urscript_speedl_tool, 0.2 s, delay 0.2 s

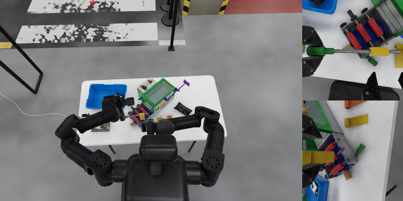R -48 1167 460, -10 83 55, -98 0 -17, 54. L -210 1164 490, 4 100 1, 17 0 -98, 24. Camera 1377, -1 88 47, 100 1 0

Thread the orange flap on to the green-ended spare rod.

speedl(in_tool([0.034, -0.259, 0.146, -0.03, 0.56, -0.06]), a=5) # right
rq_move(116) # right
speedl(in_tool([0.000, 0.000, 0.000, 0.00, 0.00, 0.00]), a=5) # left
rq_move(236) # left
